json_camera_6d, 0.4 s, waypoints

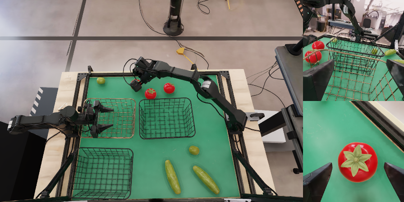R -82 -112 1125, -51 22 83, 59 -62 52, 79. L -202 83 923, 100 -3 9, 7 82 -57, 80. Camera 1033, -1 -43 -90
{"right": {"position": [-0.082, -0.112, 1.125], "rotation": [-0.627, -0.757, -0.184, 0.590, -0.616, 0.522], "gripper": 0.079}, "left": {"position": [-0.202, 0.083, 0.923], "rotation": [0.053, -0.574, -0.817, 0.073, 0.819, -0.570], "gripper": 0.080}}

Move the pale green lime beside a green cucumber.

{"right": {"position": [-0.032, -0.127, 1.089], "rotation": [-0.604, -0.784, -0.144, 0.650, -0.589, 0.480], "gripper": 0.080}, "left": {"position": [-0.202, 0.083, 0.923], "rotation": [0.054, -0.574, -0.817, 0.074, 0.819, -0.570], "gripper": 0.080}}
